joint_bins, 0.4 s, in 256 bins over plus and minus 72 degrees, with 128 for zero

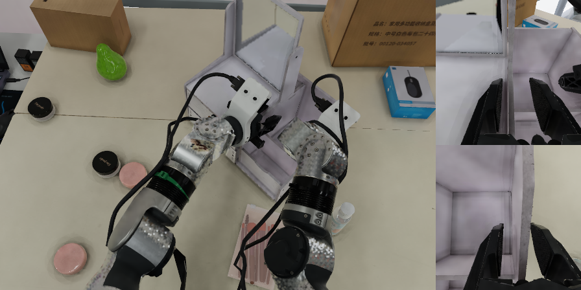R joints -77 9 -54 35 8 55 -63, 411 -166 73, 38 -40 -83, -72 -69 0, 29. L joints -75 8 -30 56 -31 24 -20, 459 -63 125, 64 -66 -40, -72 -70 1, 29. Camera 64 12 668, 51 3 -86, 6 -100 0

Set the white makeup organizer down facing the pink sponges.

129 132 130 119 127 131 127 95 130 133 130 111 124 142 133 95
